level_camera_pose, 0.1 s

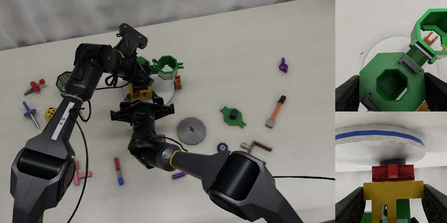R -72 911 461, -11 50 86, -99 -1 -12, 60. L -82 855 523, 31 86 40, 79 0 -61, 67. Camera 986, 0 91 42, 100 0 0
R482728365489550586401499488060 L479714381531586540579500439067

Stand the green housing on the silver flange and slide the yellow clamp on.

R482728367489550586401499488019 L479714381531586540579500439026
